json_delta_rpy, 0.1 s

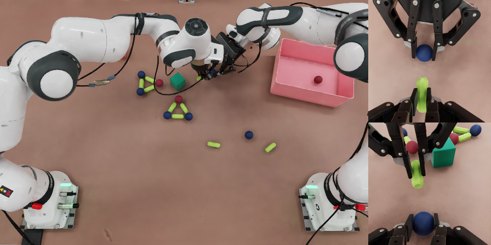R 532 -116 22, -36 60 -72, 86 51 0, 35. L 487 -60 68, 12 -12 -99, -77 -63 -2, 17. Camera -107 9 1032, 36 1 -93, 1 -100 0

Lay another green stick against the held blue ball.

{"right": {"grip": 0.00}, "left": {"position": {"x": 3.7, "y": 0.0, "z": -7.3}, "rotation": {"roll": -0.1, "pitch": -0.1, "yaw": -1.2}, "grip": 0.00}}
